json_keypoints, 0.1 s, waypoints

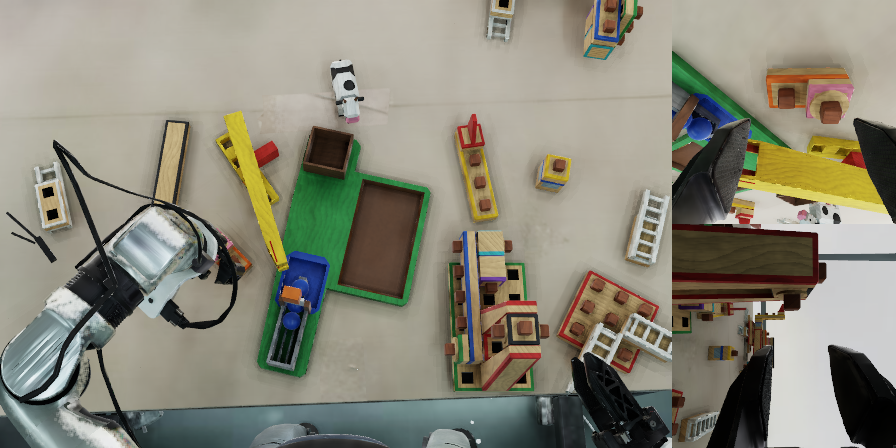R 163 -250 174, 89 46 -1, 1 -1 100, 36. L 319 147 63, 17 -16 -97, 71 70 1, 65. Camera 78 5 928, 31 -1 -95, -2 -100 0
{"right": {"points": [56.9, -305.7, 174.7, 163.2, -250.2, 146.0, 163.8, -250.8, 202.1]}, "left": {"points": [297.8, 166.7, 179.3, 349.0, 177.0, 63.2, 288.4, 117.4, 62.3]}}

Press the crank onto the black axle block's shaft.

{"right": {"points": [61.0, -299.5, 175.4, 167.2, -244.3, 145.4, 168.1, -244.8, 202.9]}, "left": {"points": [302.5, 166.4, 169.2, 359.8, 183.0, 53.3, 287.3, 111.3, 52.0]}}
